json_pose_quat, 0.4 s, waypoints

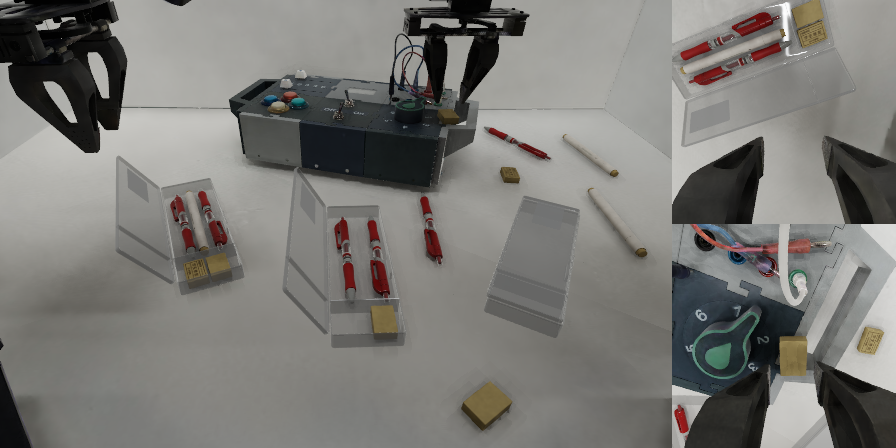R 462 -154 125, 1 1 -100, 6 -100 -1, 31. L 247 231 173, 1 0 -100, -100 -4 -1, 40. Camera -104 13 312, 81 0 -59, -1 -100 0
{"right": {"position": [0.462, -0.154, 0.125], "rotation": [0.005, -1.000, -0.028, -0.006], "gripper": 0.031}, "left": {"position": [0.247, 0.231, 0.173], "rotation": [0.003, -0.720, 0.694, -0.003], "gripper": 0.040}}

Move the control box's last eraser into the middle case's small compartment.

{"right": {"position": [0.460, -0.156, 0.106], "rotation": [0.001, -1.000, -0.020, 0.005]}, "left": {"gripper": 0.039}}
